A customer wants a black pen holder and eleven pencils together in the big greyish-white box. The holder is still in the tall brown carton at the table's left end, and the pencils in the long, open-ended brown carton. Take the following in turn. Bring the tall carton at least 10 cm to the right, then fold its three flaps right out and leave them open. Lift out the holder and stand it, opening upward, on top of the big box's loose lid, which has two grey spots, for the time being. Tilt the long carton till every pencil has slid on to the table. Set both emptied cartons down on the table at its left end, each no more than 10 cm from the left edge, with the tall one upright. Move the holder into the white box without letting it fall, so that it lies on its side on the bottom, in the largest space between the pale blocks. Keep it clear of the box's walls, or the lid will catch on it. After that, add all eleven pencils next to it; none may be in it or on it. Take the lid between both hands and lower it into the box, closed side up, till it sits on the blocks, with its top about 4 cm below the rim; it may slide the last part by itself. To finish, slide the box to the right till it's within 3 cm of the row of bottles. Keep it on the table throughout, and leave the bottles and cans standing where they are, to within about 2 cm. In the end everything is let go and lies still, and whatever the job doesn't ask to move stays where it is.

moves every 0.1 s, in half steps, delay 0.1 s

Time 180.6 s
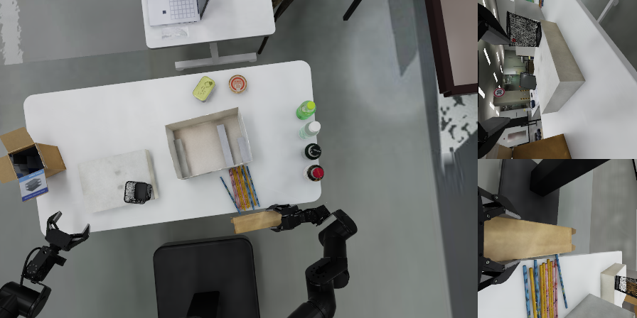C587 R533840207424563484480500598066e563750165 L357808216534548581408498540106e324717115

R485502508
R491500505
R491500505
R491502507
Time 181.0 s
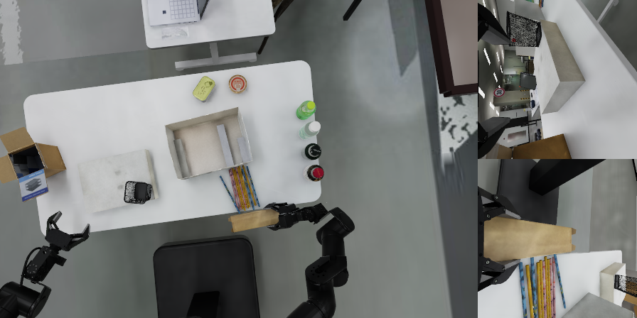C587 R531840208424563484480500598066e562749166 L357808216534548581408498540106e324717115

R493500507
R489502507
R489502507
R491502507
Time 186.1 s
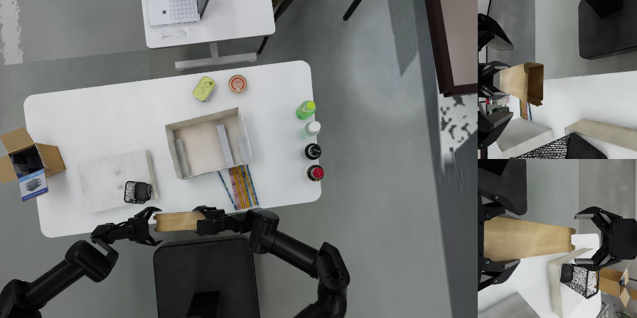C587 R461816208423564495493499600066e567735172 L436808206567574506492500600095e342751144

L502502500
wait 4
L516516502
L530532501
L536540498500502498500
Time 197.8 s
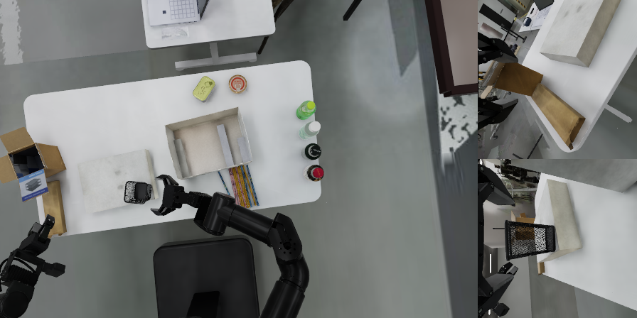C587 R422808234414551507489496401103e537739193 L329803211488571569419533452060e324699114

R494504501506496501500 L506486503500496496500
R494504499 L502488502
R494502499 L502492502
R496500500
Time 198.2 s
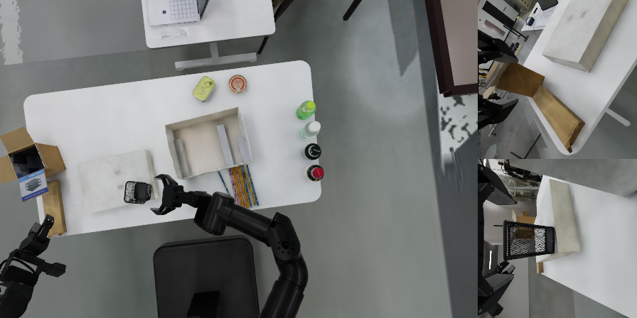C587 R421808234414550507491499400103e537740193 L330801211489571569420535451060e324698113

hold
hold
hold
hold
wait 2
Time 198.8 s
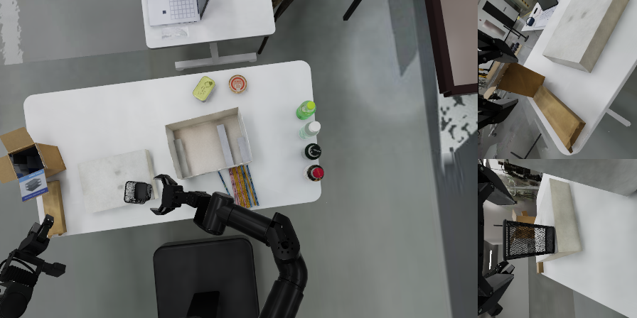C587 R421808234414550507491499400103e535740194 L330800211488571570420535451060e324698113

hold
R478514501
R455528503
R440536497502498500500
R440536499
R462522498500498500466
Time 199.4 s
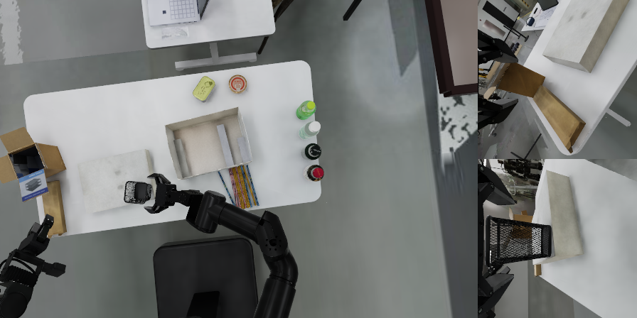C587 R413814235414550508491500400103e528743194 L330800211488571570420535451060e324698113

R487508494500498500466
R500500500500500500474
R502502500500502500492
R502502500500502500494
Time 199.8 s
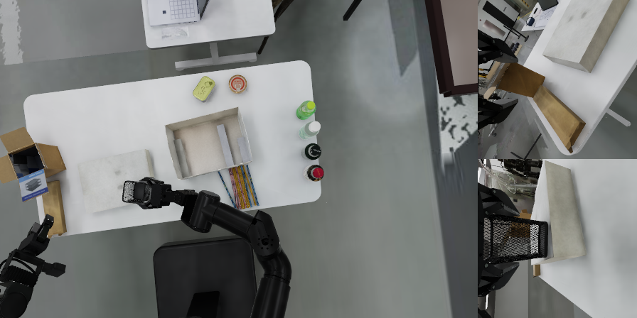C587 R409815235414550507492500400076e524745194 L330800211488571570420535451060e324698113

R502502500500500498494
R502500500500500498494
R502500500500500500460
hold
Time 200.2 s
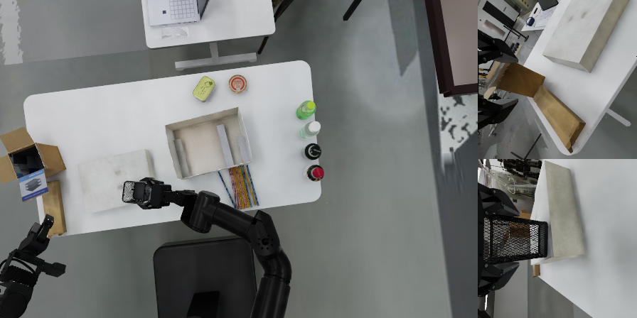C587 R409815234414550507492500400076e524745194 L330800211488571570420535451060e324698113

hold
hold
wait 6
R500472500
R500442500
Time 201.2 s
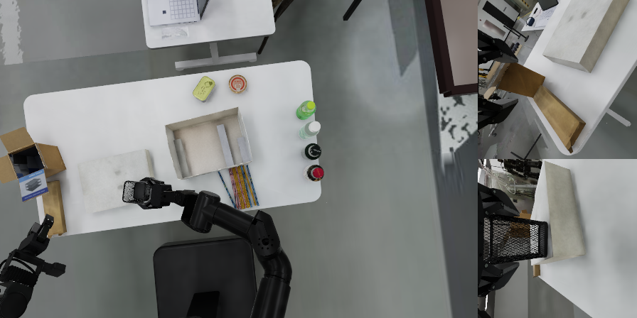C587 R410815234414550507492500400076e525745194 L330800211488571570420535451060e324698113

R499428506494506503490
R503434510487512507490
R505448509481516508490
R507456509477518509490
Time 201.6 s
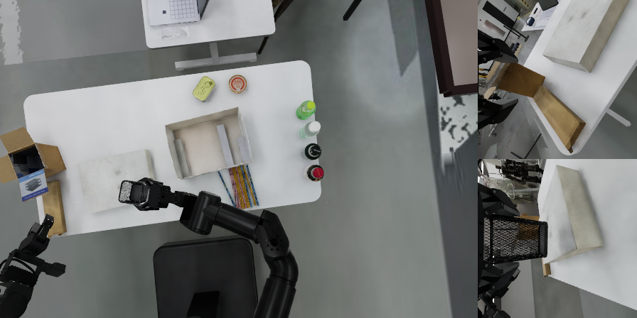C587 R410804234413549508486491401076e529741196 L330800211488571570420535451060e324698113

R507460507475522511490
R509464505472524513490
R510466503472522513490
R509468505473522511490
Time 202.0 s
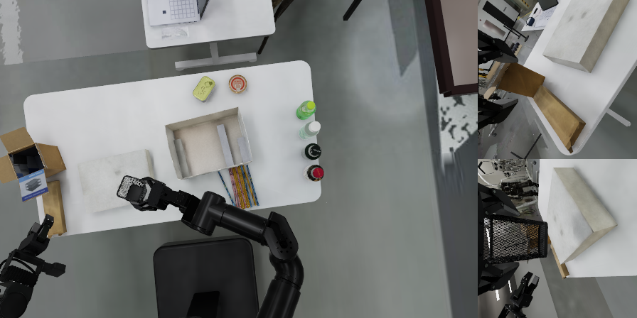C587 R411796236411543513473471408076e534740194 L330800211488571570420535451060e324698113

R509468505473522511490
R508468503472522513490
R510468503470522513490
R510468503470522513490
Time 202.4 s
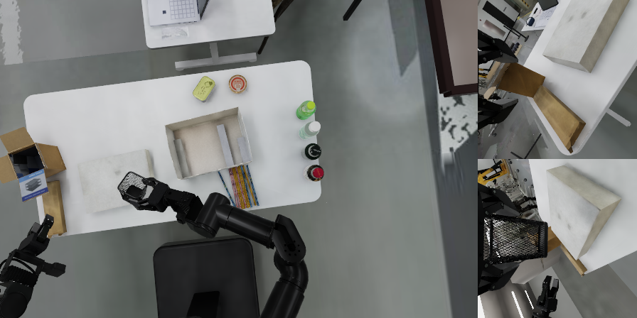C587 R413789237410539519462450422076e538742192 L330800211488571570420535451060e324698113

R509466505473522511490
R508468503473522511490
R508466503472522513490e514520480
R508468501470522513490e515522478
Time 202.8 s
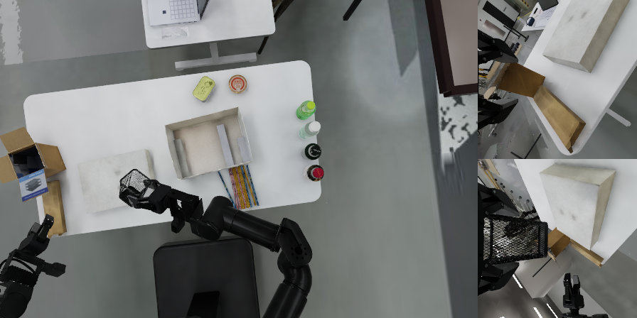C587 R415782238411536526455432442076e541744189 L330800211488571570420535451060e324698113

R508468501470522513490
R508468501472522513490
R510468503472522513490
R508468501470520513490
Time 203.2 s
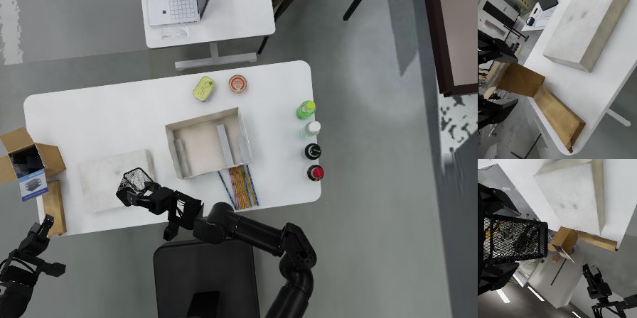C587 R417776239412535534455418466076e544747185 L330800211488571570420535451060e324698113

R504480500483512506490
R500492498
hold
hold
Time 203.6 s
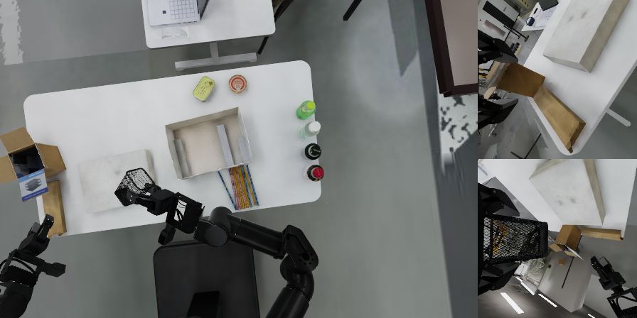C587 R418773239414535536456413478076e545749183 L330800211488571570420535451060e324698113

hold
R511500509489510507490
R522502519478520514490
R528508521476524515490
R528508519474526515490
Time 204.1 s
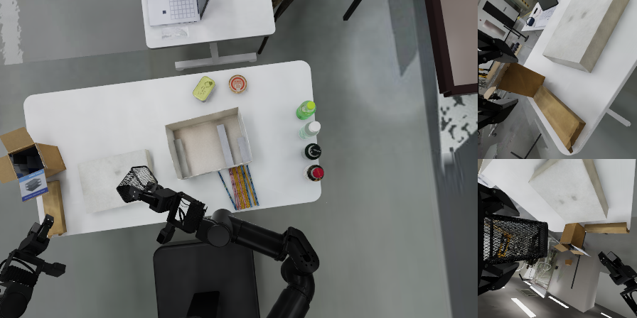C587 R421773242415533541460409490076e546751181 L330800211488571570420535451060e324698113

R528508519474524517490
R528506517474524517490
R528508519474524515490
R526508517474524515490
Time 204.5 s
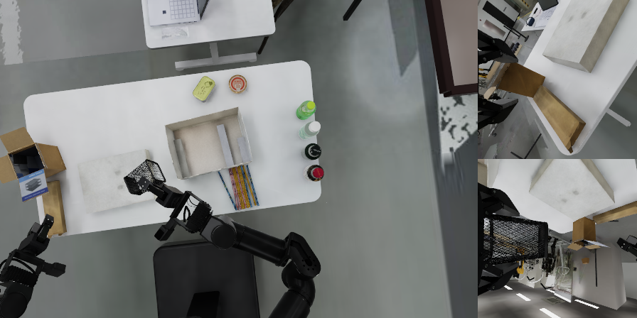C587 R427774247420532551472405515076e547755176 L330800211488571570420535451060e324698113

R526506519476524515490
R522506517476524517490
R520506516474524517490
R520508516474524517490
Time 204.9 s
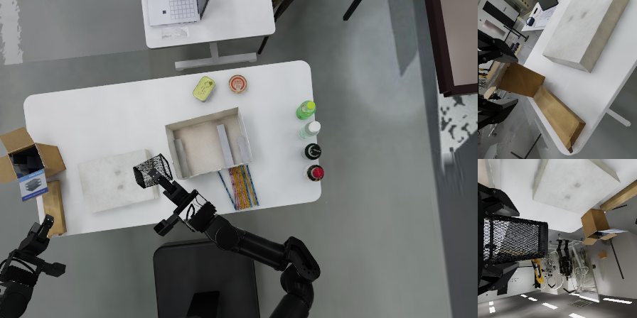C587 R433775252427533559487407536076e547759172 L330800211488571570420535451060e324698113

R520506516476524519490
R520508516476524519490
R518508516478526518490
R518508516478526518490
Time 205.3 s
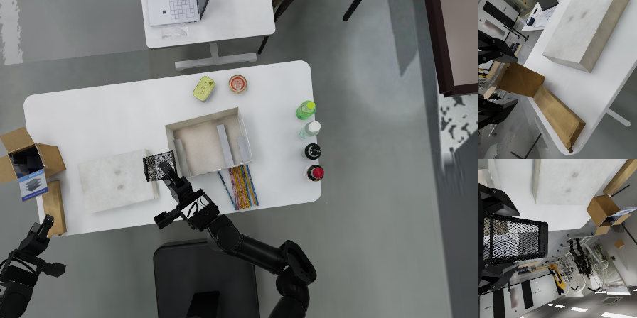C587 R439778256435536566506415552076e544763169 L330800211488571570420535451060e324698113

R517508514478524520490
R518508518478524520490
R518510518478526520490
R518510518478526520490
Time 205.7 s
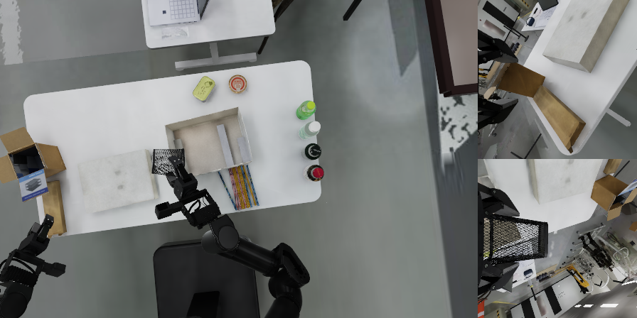C587 R444780261443540572527427562076e539768166 L330800211488571570420535451060e324698113

R516510516478526520490
R516510518478526520490
R516512518478526520490
R518514518478528520490
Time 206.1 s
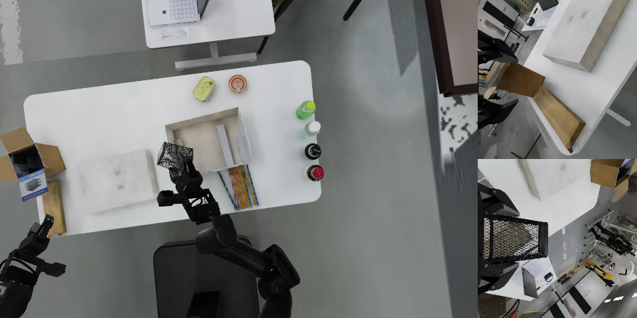C587 R449783264452546575548442566076e531772163 L330800211488571570420535451060e324698113

R516514518478526520490
R514514518478526520490
R516514518480528518490
R512516517478526518490
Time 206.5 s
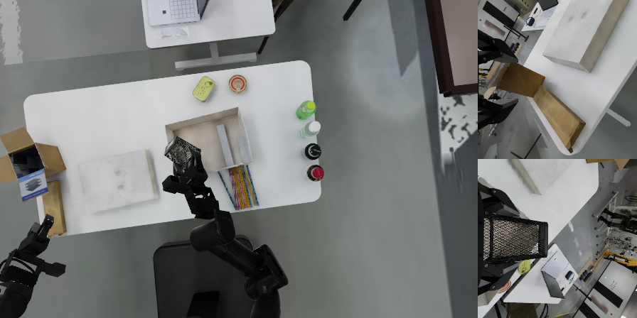C587 R455787269462553576567460562076e521775163 L330800211488571570420535451060e324698113

R510522517476526517490e454496515
R512518521478528518490e455492521
R511520523478526514490
R506526521476526513490
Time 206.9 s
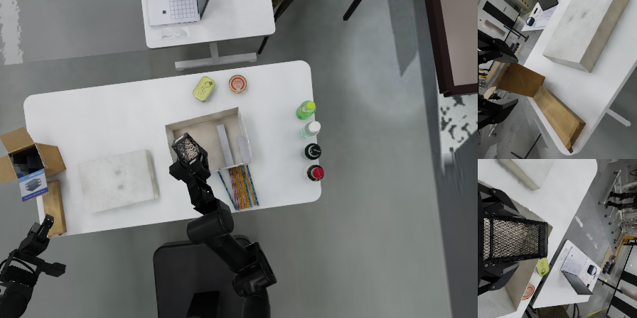C587 R459793272471562573582478552076e512774165 L330800211488571570420535451060e324698113

R498536520475524511490
R494544519475524511490
R499550522473524505490
R501558522472522501490
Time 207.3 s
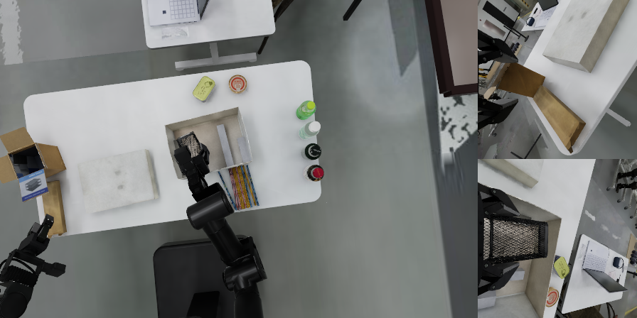C587 R460803275478574564592493539076e505770171 L330800211488571570420535451060e324698113

R498534518484514500490
R498534516486512500490
R495552511482512502490
R499542510486508498490
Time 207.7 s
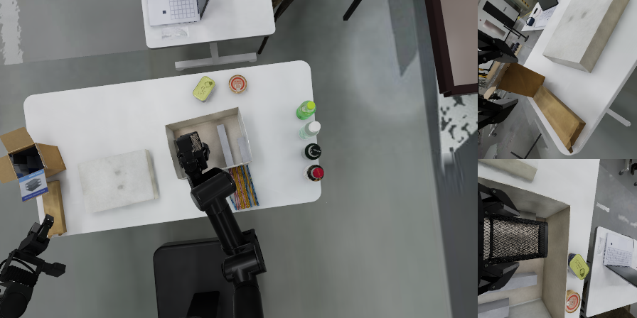C587 R460814277485583554596499529076e504765179 L330800211488571570420535451060e324698113

R497540506490504499490
R494554503488502499490
R494550499488502499490e503474527
R496536502494500497490
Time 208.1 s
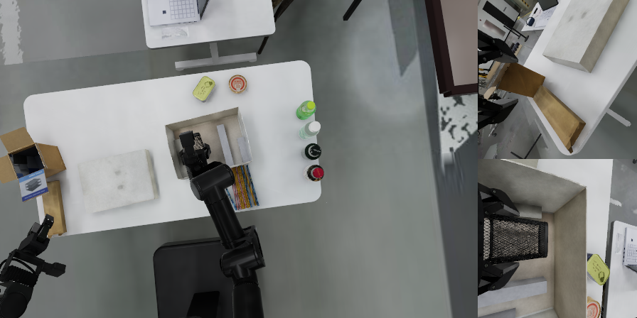C587 R459825277487588546597501525076e503760184 L330800211488571570420535451060e324698113

R509538507496500496490
R504536502
R496522504
R492506503e505492507
